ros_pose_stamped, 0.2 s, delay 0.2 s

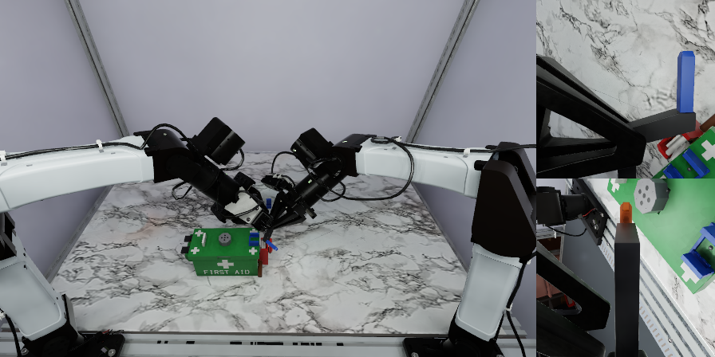R 200 -11 193, -39 74 -55, 28 -47 -84, 10. L 214 16 207, 7 -64 -76, -60 59 -55, 33. Camera -175 -1 643, 76 0 -65, 1 -100 1
right_pose: {position: {x: 0.2000, y: -0.0114, z: 0.1934}, orientation: {x: -0.852, y: -0.223, z: 0.109, w: 0.462}}
right_gripper: {position: 0.0096}
left_pose: {position: {x: 0.2138, y: 0.0164, z: 0.2071}, orientation: {x: 0.306, y: -0.888, z: 0.335, w: 0.079}}
left_gripper: {position: 0.0334}

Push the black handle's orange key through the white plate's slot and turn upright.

right_pose: {position: {x: 0.1999, y: -0.0113, z: 0.1935}, orientation: {x: -0.852, y: -0.223, z: 0.109, w: 0.462}}
right_gripper: {position: 0.0000}
left_pose: {position: {x: 0.2170, y: 0.0154, z: 0.1974}, orientation: {x: 0.314, y: -0.885, z: 0.334, w: 0.075}}
left_gripper: {position: 0.0338}
